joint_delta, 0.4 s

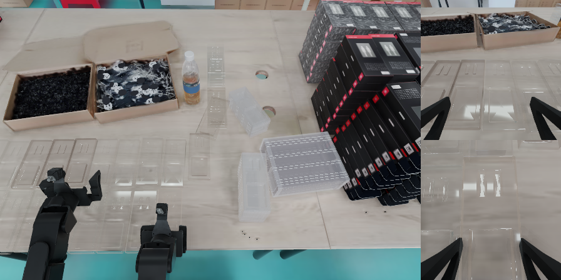R joints 5 0 46 -108 18 -44 74, 301 -24 29, 59 -1 -80, -3 -100 -1, 70. L joints -4 -5 2 105 5 0 -33, 448 233 84, 93 1 -36, 1 -100 -1, 99. Camera 137 -130 764, 53 -2 -85, -2 -100 2

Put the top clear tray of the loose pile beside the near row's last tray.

R503497497513501497507489 L499498502497503499503500
